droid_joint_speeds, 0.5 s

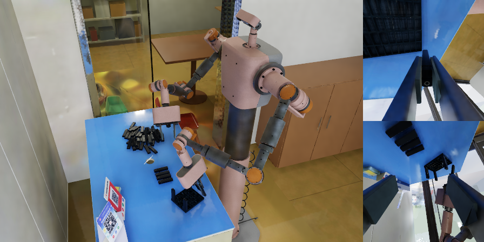R joints 138 -97 -115 -77 47 88 153, 473 59 196, 15 69 -71, -93 35 14, 60. L joints -129 -66 144 -93 -60 114 13, 410 350 90, -35 5 -93, -87 -39 31, 10. Camera 825 1243 1141, -28 -78 -56, -94 34 0

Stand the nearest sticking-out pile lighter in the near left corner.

[0.00, 0.00, 0.00, 0.00, 0.00, 0.00, 0.00, 0.23, 0.00, -0.02, 0.01, 0.03, 0.01, -0.01, 0.01, 1.00]
